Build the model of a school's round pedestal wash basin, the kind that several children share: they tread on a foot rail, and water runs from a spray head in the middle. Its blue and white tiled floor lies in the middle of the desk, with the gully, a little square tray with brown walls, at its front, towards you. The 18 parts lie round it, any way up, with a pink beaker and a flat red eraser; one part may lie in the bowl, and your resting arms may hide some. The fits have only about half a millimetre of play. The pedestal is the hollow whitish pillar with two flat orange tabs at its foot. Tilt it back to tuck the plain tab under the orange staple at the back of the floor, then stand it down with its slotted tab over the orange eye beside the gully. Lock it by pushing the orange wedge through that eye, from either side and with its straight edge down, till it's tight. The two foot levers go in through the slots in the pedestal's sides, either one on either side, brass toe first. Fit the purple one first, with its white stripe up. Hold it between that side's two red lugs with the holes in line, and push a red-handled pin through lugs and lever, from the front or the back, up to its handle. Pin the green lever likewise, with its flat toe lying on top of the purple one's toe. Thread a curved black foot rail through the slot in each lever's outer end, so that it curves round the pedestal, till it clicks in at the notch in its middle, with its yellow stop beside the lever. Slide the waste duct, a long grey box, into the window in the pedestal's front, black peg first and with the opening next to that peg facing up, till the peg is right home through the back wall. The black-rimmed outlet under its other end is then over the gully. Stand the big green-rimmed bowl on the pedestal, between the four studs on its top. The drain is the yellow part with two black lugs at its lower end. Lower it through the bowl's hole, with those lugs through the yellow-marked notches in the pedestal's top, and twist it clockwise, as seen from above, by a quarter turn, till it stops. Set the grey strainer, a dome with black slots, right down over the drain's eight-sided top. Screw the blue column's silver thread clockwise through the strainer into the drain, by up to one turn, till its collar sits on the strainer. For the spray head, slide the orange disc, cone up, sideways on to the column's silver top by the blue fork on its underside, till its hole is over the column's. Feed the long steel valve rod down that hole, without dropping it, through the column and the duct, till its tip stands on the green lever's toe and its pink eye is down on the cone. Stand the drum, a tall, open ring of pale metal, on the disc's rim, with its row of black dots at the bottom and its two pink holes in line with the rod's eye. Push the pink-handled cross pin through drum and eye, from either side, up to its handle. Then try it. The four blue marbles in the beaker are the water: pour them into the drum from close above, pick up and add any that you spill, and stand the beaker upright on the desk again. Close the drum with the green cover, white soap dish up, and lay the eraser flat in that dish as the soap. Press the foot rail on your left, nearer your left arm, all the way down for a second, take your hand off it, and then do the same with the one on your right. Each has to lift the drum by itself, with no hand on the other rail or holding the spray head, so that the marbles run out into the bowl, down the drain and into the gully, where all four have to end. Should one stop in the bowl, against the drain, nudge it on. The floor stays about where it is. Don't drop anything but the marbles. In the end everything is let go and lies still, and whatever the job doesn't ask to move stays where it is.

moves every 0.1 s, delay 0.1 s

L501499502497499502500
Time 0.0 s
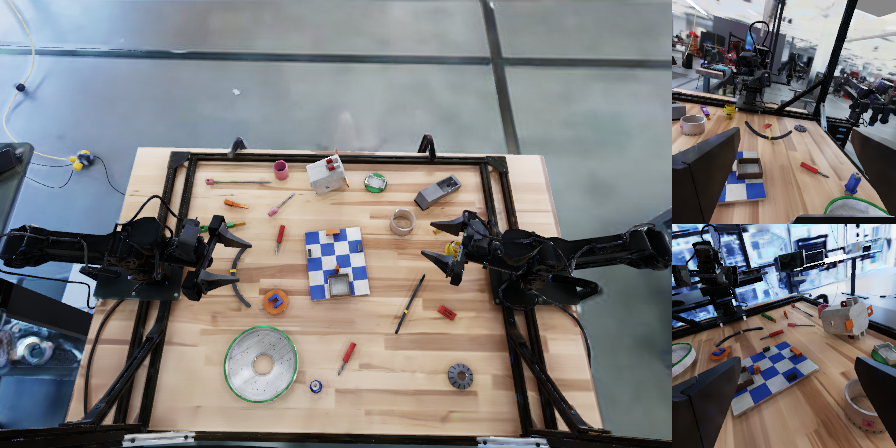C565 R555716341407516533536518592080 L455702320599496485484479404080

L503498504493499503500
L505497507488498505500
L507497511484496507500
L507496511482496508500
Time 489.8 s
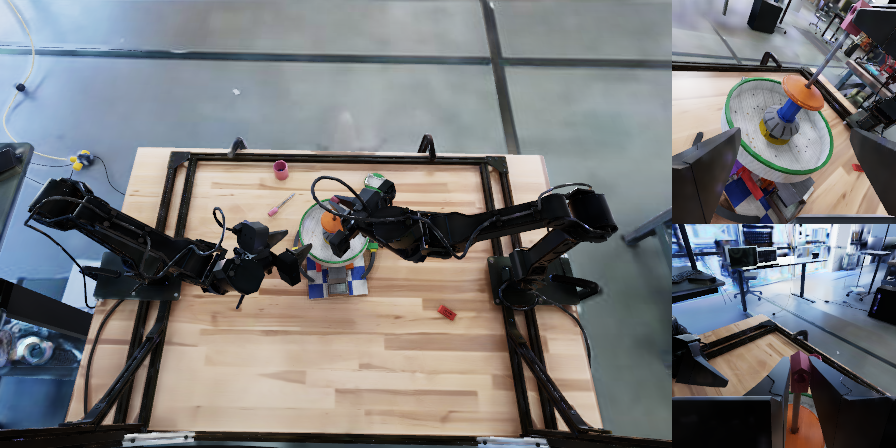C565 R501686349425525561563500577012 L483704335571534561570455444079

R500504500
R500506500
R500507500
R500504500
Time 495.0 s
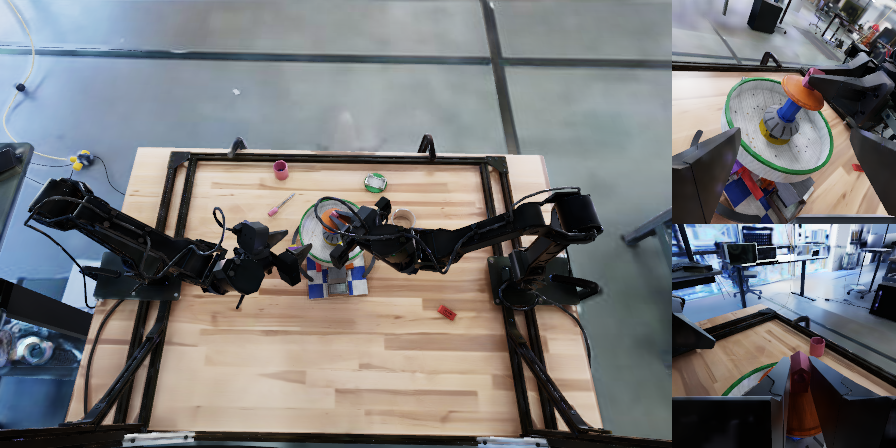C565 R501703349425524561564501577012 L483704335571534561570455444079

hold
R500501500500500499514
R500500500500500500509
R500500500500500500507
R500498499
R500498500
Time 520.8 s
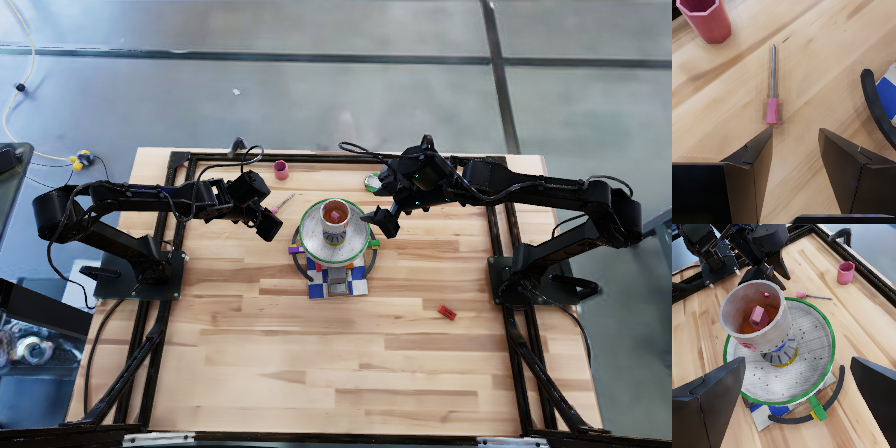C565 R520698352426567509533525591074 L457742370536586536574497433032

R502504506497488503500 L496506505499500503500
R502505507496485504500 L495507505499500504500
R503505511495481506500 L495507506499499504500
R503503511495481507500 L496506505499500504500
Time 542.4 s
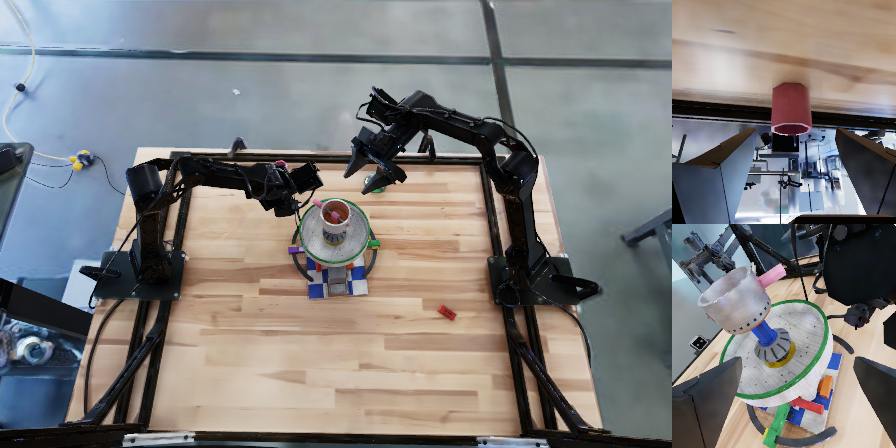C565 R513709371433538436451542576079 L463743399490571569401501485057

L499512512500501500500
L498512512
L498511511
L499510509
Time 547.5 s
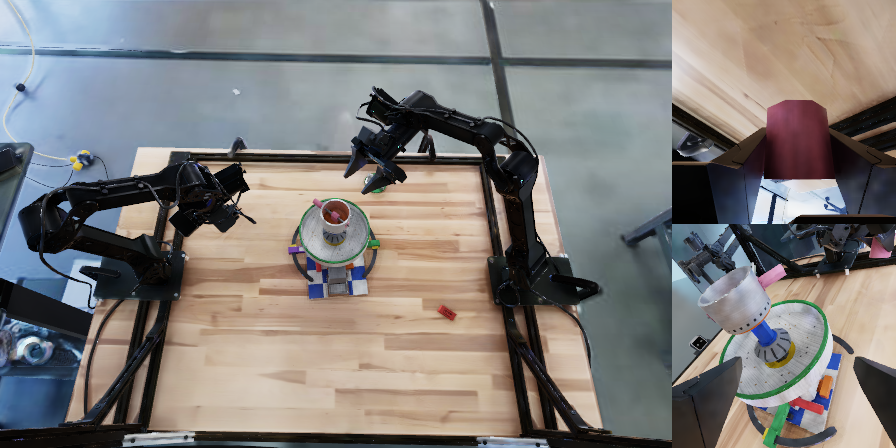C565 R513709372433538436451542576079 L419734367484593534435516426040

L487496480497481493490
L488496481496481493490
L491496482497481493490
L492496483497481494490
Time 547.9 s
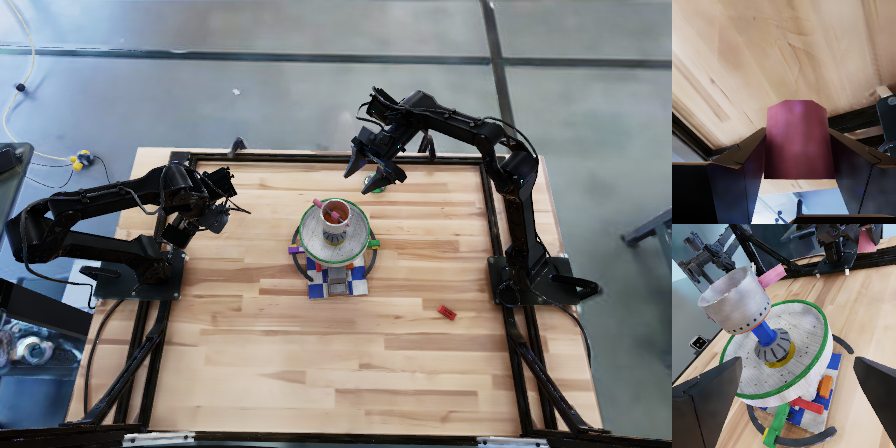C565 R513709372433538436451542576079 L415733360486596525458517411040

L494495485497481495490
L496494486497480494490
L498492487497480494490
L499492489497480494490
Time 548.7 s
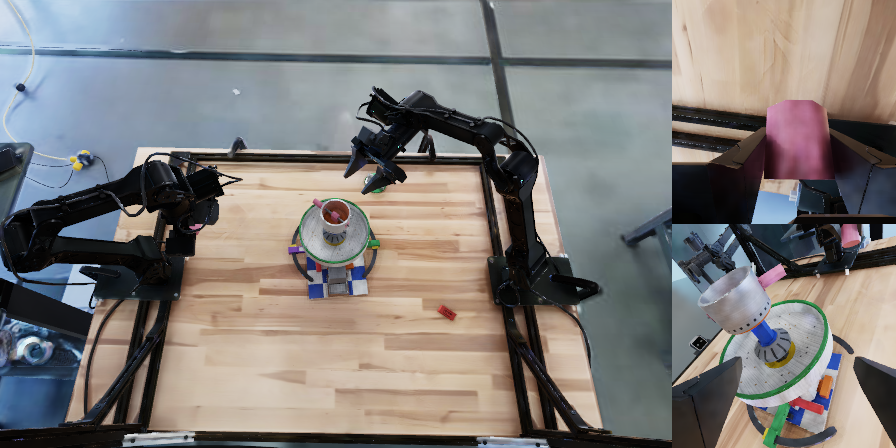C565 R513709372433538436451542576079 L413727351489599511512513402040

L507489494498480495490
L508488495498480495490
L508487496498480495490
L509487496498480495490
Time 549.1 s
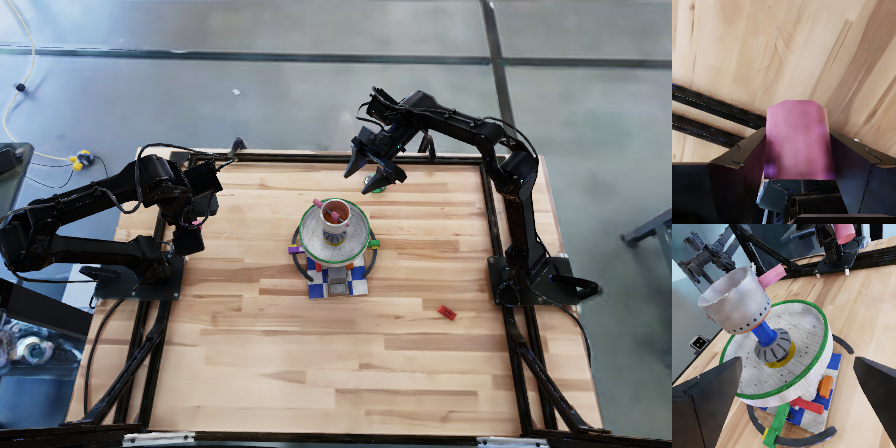C565 R513709372433538436451542576079 L416722349494600506540508409040

L511486497497480495490
L513486498497481495490
L515485499497480495490
L516485500498480496490
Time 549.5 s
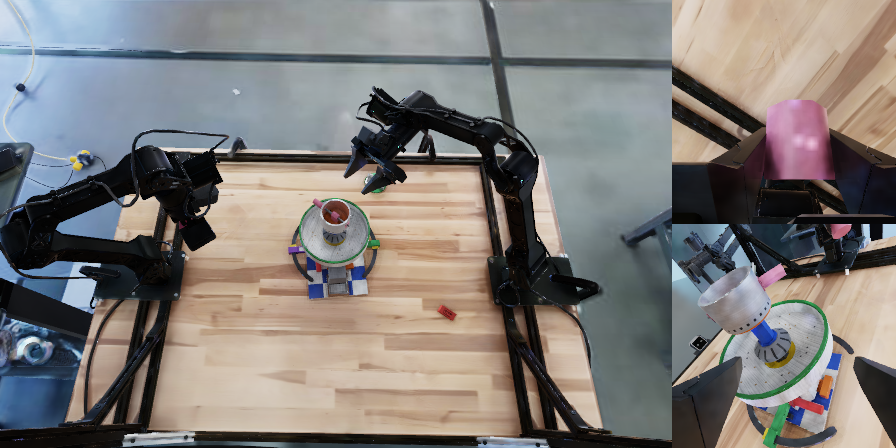C565 R513709372433538436451542576079 L421717348499600501564501423040

L517484501498480495490
L519484502497481495490
L520483503497480495490
L522483504497480495490
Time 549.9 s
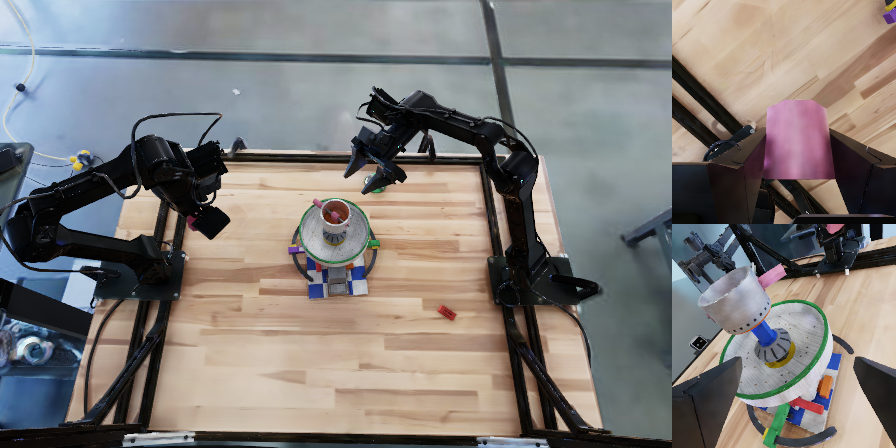C565 R513709372433538436451542576079 L428711348506600498582494443040

L524483505497480495490
L526483505496481495490
L528483506496481495490
L530483508496481494490
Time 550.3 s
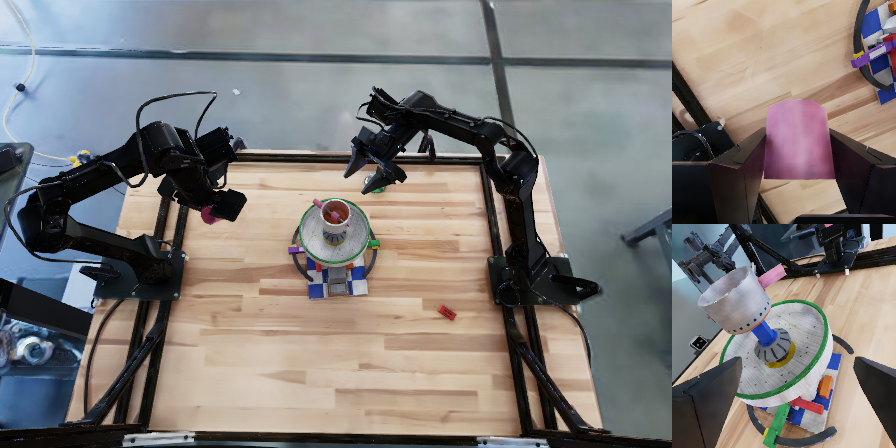C565 R513709372433538436451542576079 L438704350513599496594486468040

L532483508496482494490
L534483509496482494490
L522489506498488496490
L522490506497488496490
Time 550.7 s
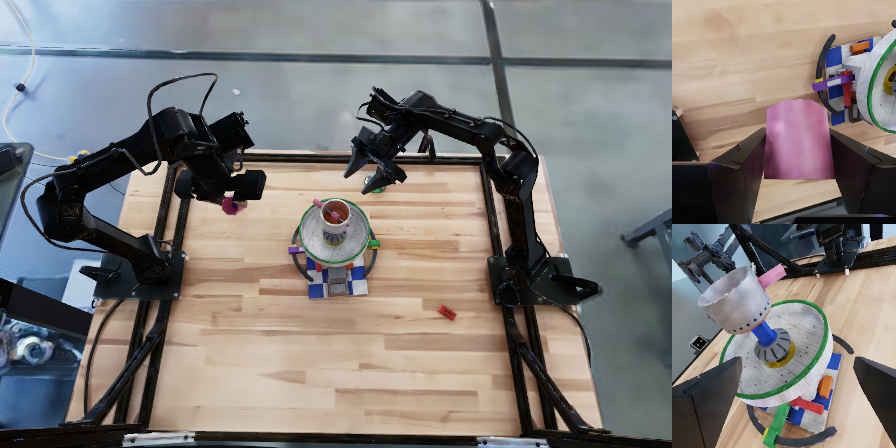C565 R513709372433538436451542576079 L450698353521598495597478492040

L528489508496487496490
L526489507497488496490
L527491507497489495490
L531490508497488495490
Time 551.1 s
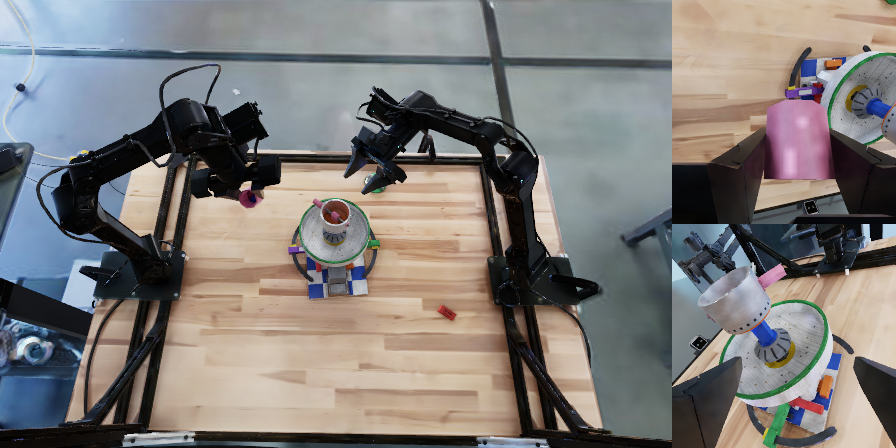C565 R513709372433538436451542576079 L460695356527596494596474507040

L529491508497489495490
L529492507496489495490
L532492508496489495490
L529493507496490496490
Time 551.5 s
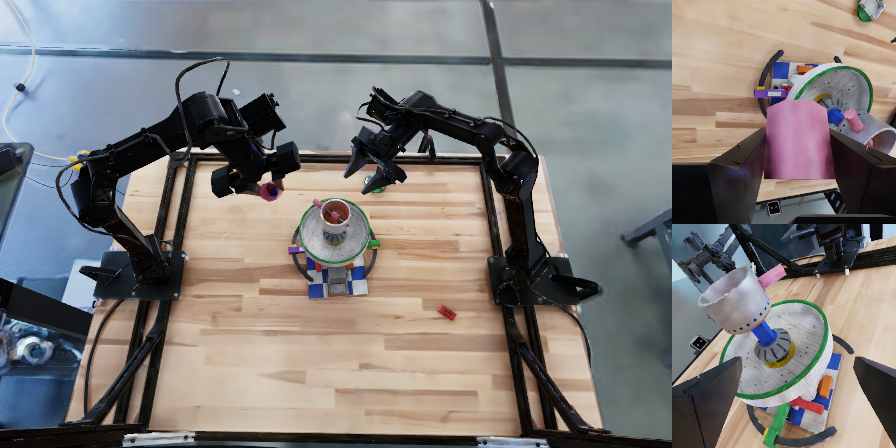C565 R513709372433538436451542576079 L473692358534594494592468524040

L527495506497491496490
L525495505497493496490
L524496505497493496490
L518497504498495497490
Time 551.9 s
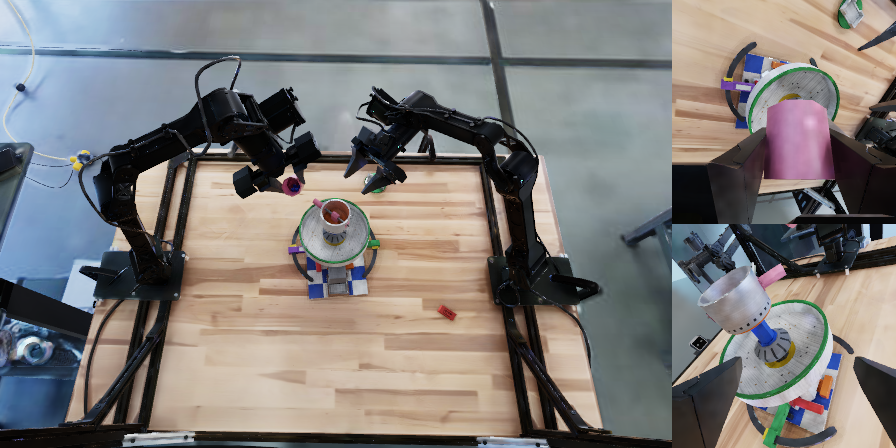C565 R513709372433538436451542576079 L482691360539592494587465535040

L514498503498496497490
L512498502499497498490
L510498502499497498490
L508498501499497498490
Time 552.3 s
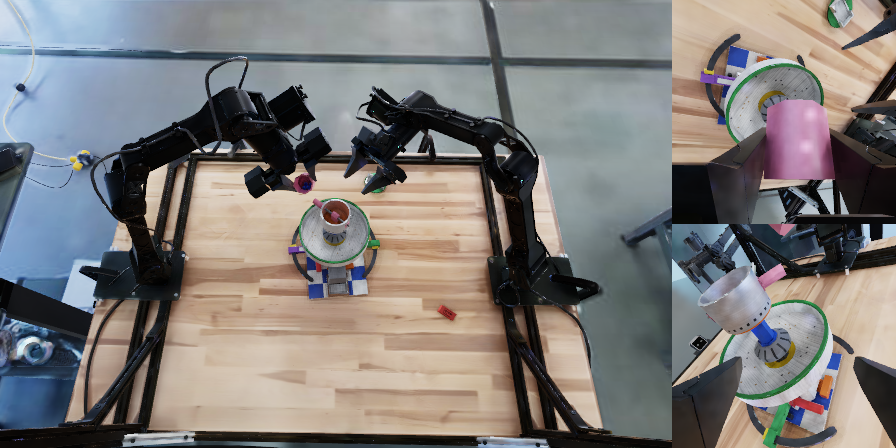C565 R513709372433538436451542576079 L488690361542590494584464540040

L507499501
L506499501
L505498502500498499490
L505499501
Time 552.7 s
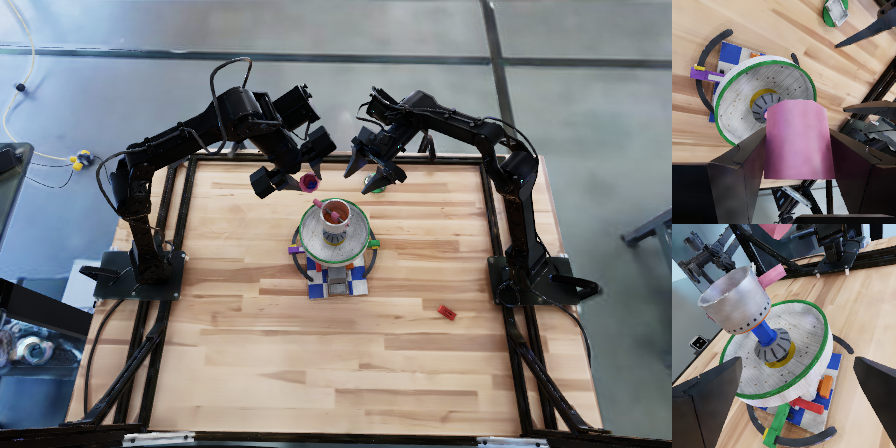C565 R513709372433538436451542576079 L490690361543590494583463542040

L505499502499498499490
L504500501
hold
hold
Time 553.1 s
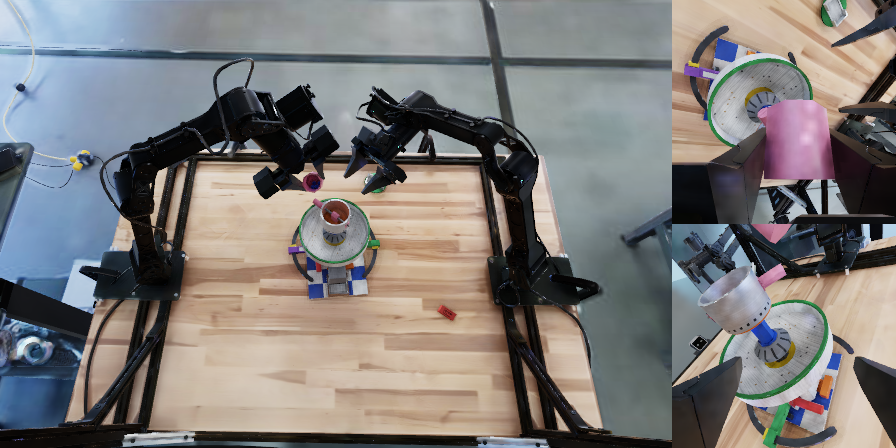C565 R513709372433538436451542576079 L491690361544590494582463544040

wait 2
L509499502499498498490
L516499503498496497490
L513499501498496498490
L511499501499497498490
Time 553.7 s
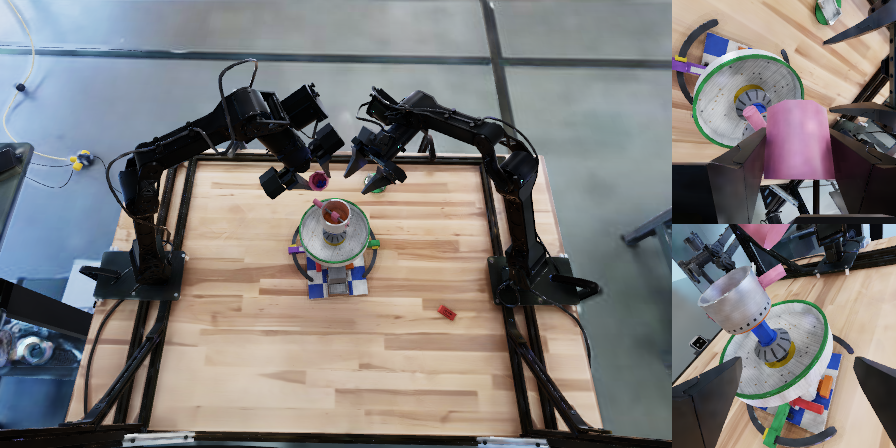C565 R513709372433538436451542576079 L496690362546588494579462548040

L510499501499498498490
L510499502
L506499501
L505501501501498499490
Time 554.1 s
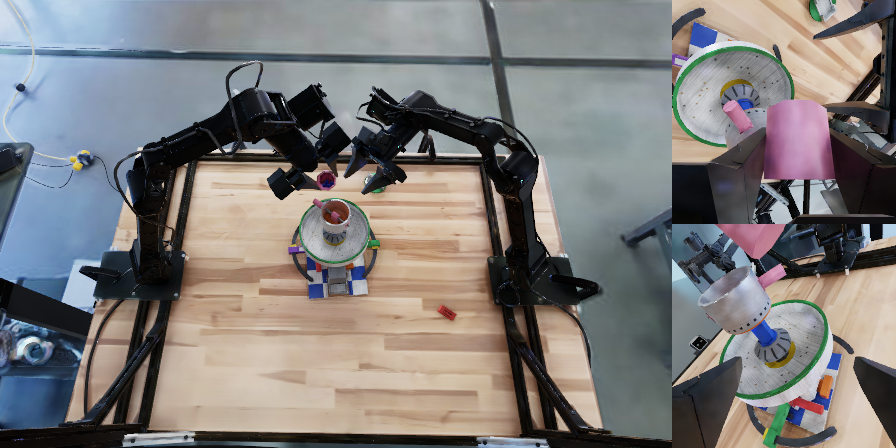C565 R513709372433538436451542576079 L499690362548587494577461550040

L504501501503498499490
L505502501504498499490
L503501500503499499490
L502503500507499500490
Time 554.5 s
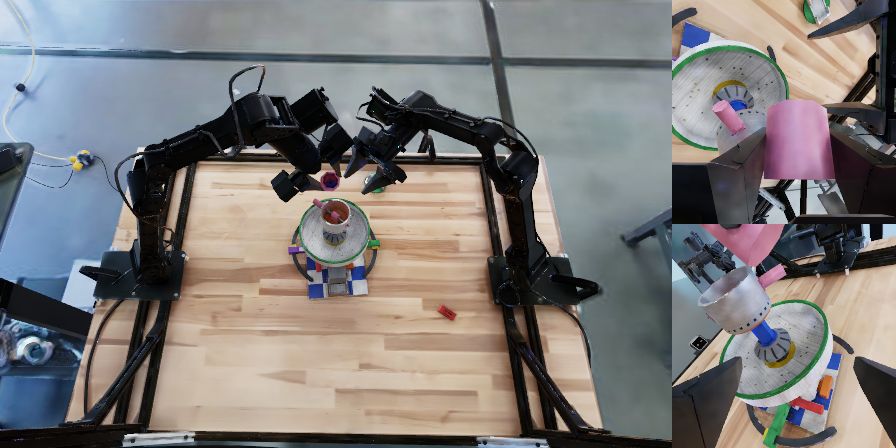C565 R513709372433538436451542576079 L501690362550587499576458550040

L500504500512499499490
L500505500513500499490
L500503499507500500490
hold
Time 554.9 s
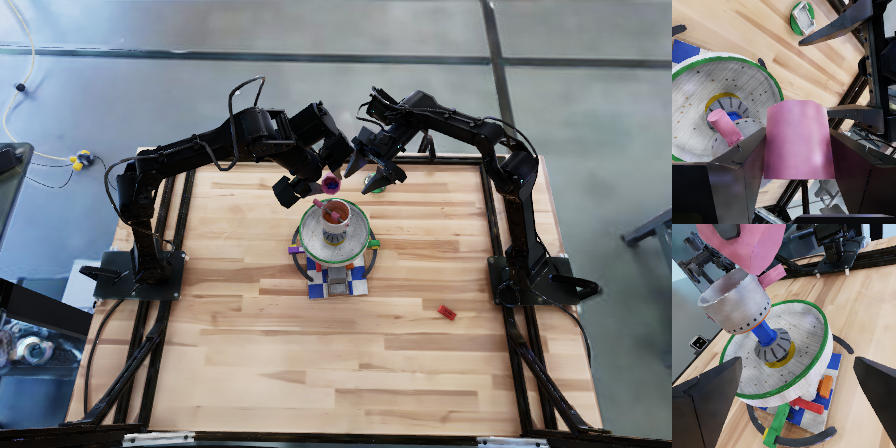C565 R513709372433538436451542576079 L501692362551586511575450544040

hold
hold
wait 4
L501502500508499498490
L501504500516497497490
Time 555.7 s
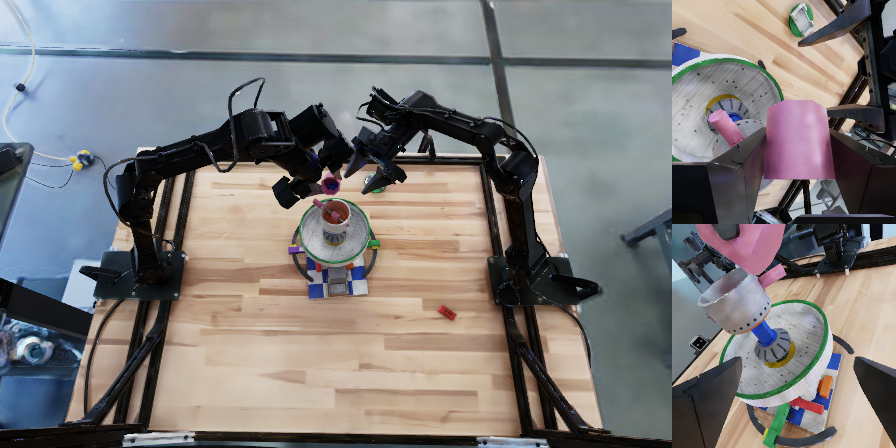C565 R513709372433538436451542576079 L501692362551585513574449543040

L500505498520498498490
L499502498520499499490
L499501497519499499490
L500502497520499499490
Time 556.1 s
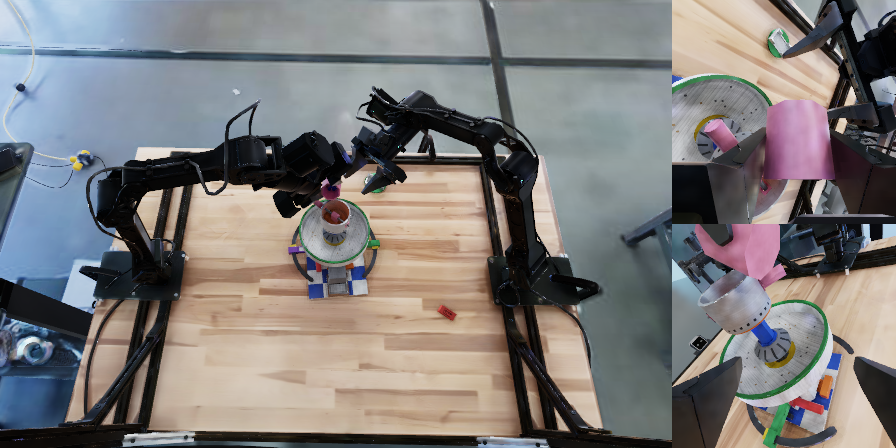C565 R513709372433538436451542576079 L501692361554576537571436528040

L500501498519499499490
L499500499518500499490
L499499499516500499490
L499499499516499500490
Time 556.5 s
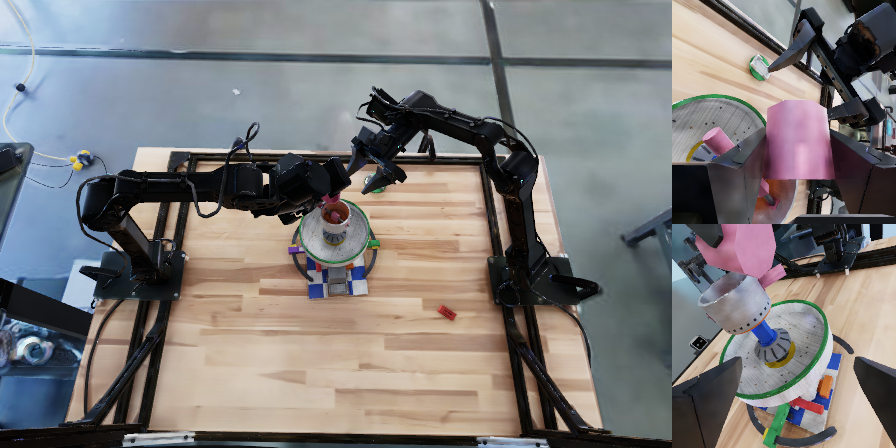C565 R513709372433538436451542576079 L501692360556563554570429511040

L499499499514499500490
L499500498513500500490
L499500498511500499490
L499500499511500500490
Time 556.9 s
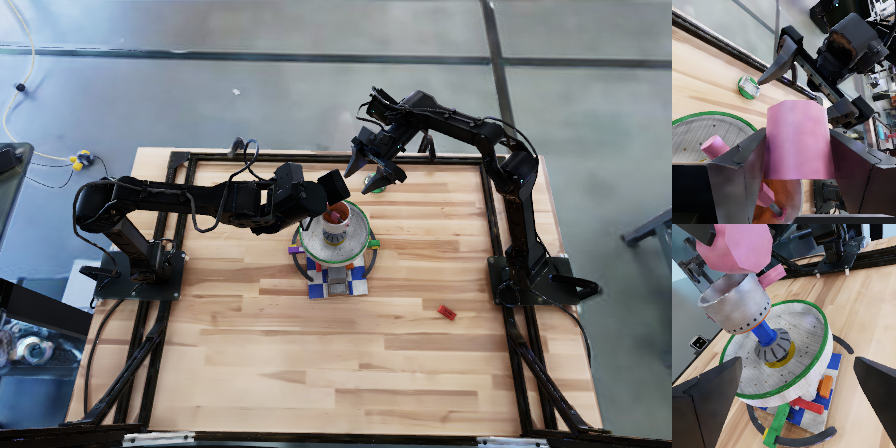C565 R513709372433538436451542576079 L501692359557551565569427498040

L499499499510499500490
L500499499510499500490
L499499498510500499490
L500499498510500500490
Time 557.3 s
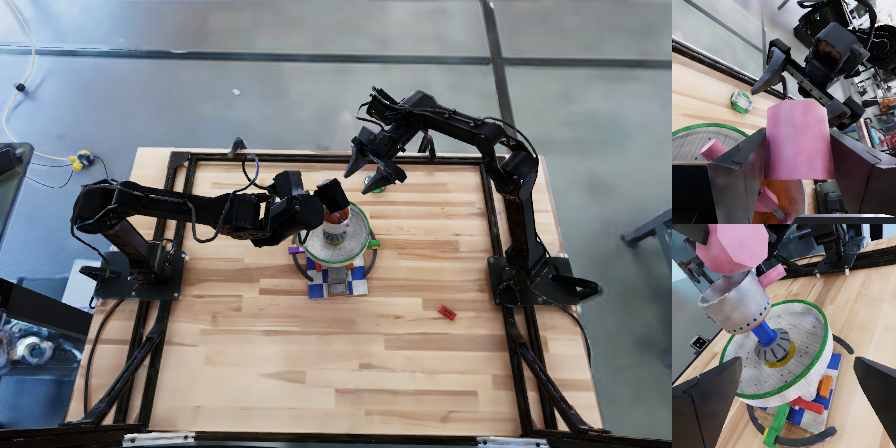C565 R513709372433538436451542576079 L501691358557541571568427488040

L499498498511500500490
L499499497512500500490
L499500497514500500490
L499498496515499499490
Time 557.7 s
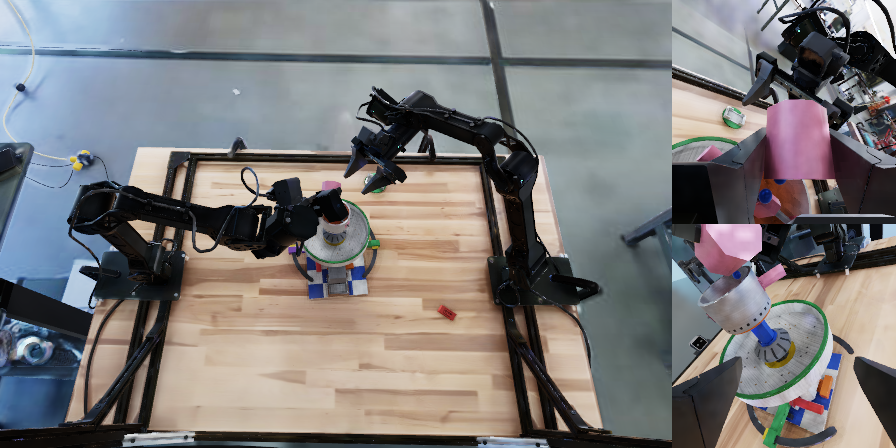C565 R513709372433538436451542576079 L501690357558528577567430475040

L499498496514499499490
L499499497513500500490
L500501499507500501490
hold
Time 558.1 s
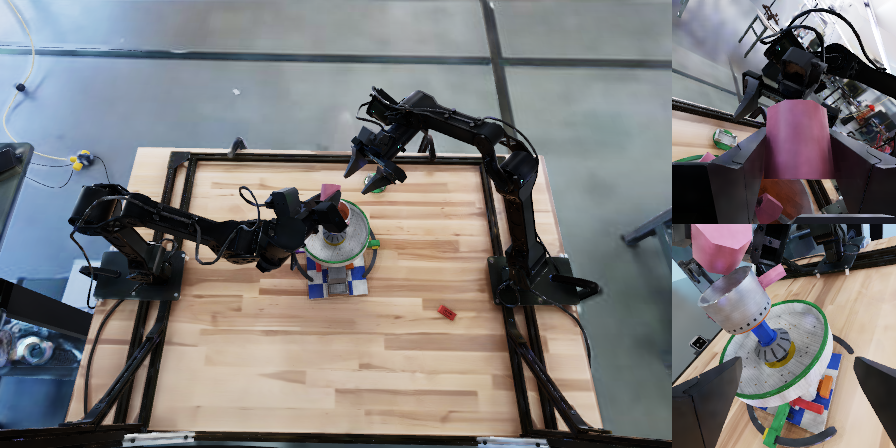C565 R513709372433538436451542576079 L501688356558513580565434463040

hold
hold
hold
hold
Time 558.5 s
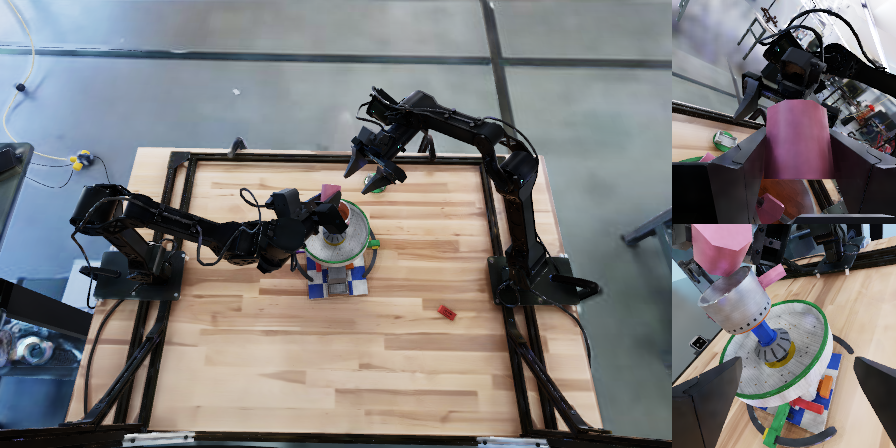C565 R513709372433538436451542576079 L501689356558514580566434464040

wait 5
L500499501497500500490
L501498501494500500490
L500496503489500500490
L500494504485500500490
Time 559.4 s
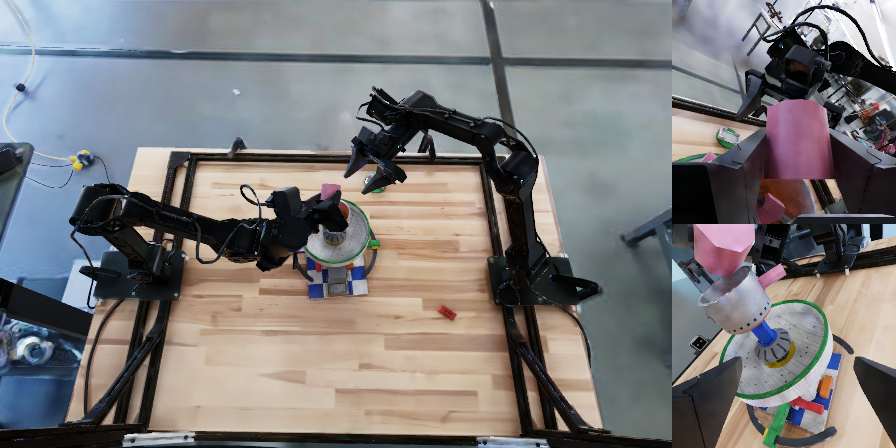C565 R513709372433538436451542576079 L501689356557521579567432469040

R499495497502502499500 L496494507483500499490
R498490495504505498500 L493496509484499498490
R499492495503504498500 L494498506490499499490
R499493495503504498500 L495501506493499499490
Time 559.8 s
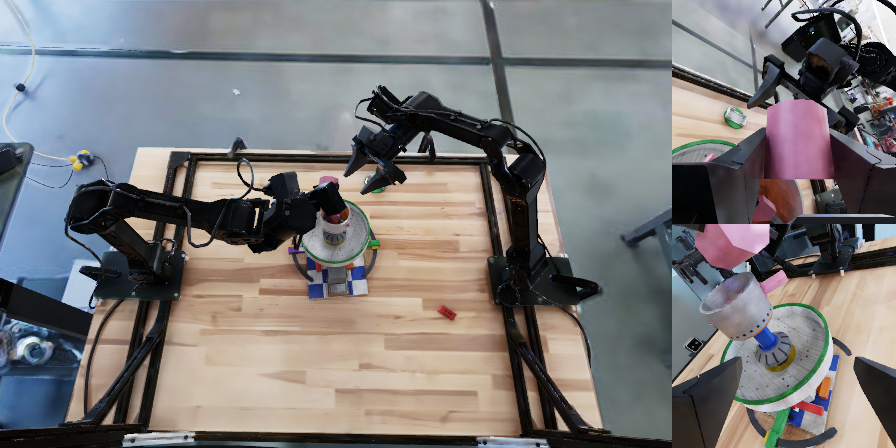C565 R512706370431542441455540580079 L499688360556537574567427485040

R499491493504505497500 L494502507494499498490
R498489492504506496500 L493502509493499497490
R498489492504506496500 L492503509493499498490
R498491494504505497500 L493503508494499499490
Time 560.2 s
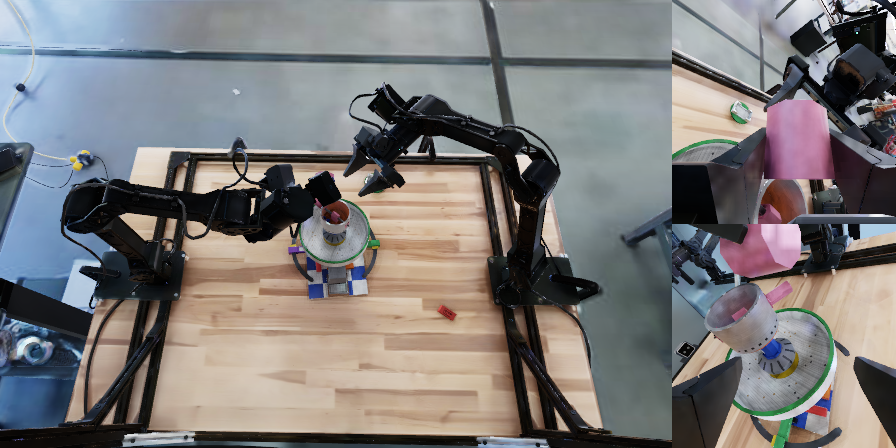C565 R511702367430548448462537585079 L497689363556542571566425492040

R498491493504506497500 L494504508494499498490
R497491491504506496500 L494506509493499498490
R497490491505506496500 L493509510491499499490
R497490492505506496500 L493508510491499499490
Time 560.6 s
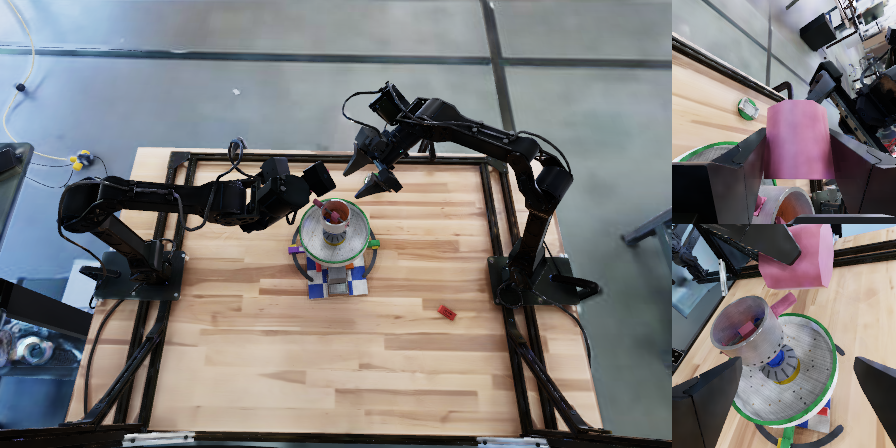C565 R510699364429555456471534590079 L494692367555548568565424501040

R498492494504505497500 L495506508493499499490
R498492494504506497500 L496507508493499498490
R498490493505507497500 L495509509492499498490
R498489492506507496500 L494511510491499499490
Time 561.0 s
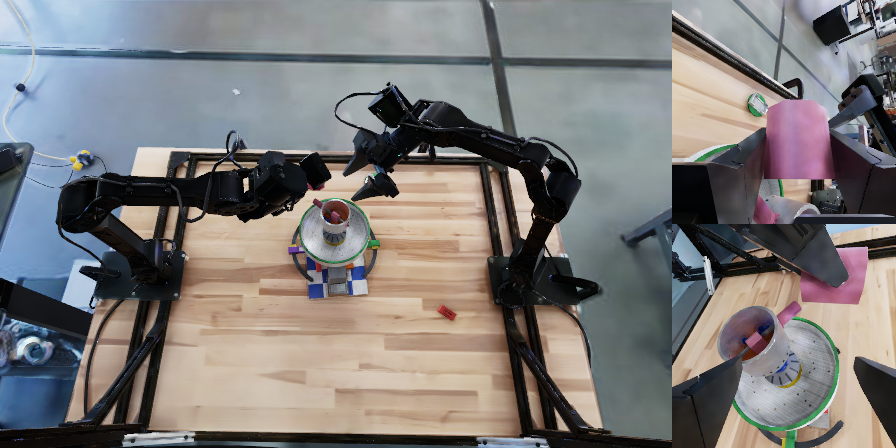C565 R509695362428561466480529594079 L492695370555555563564424510040

R499490491505506496500 L494510509491499499490
R499493494504505497500 L496508506494499500490
R499492494504505497500 L496507506493499499490
R500490494505507497500 L496508506492499499490
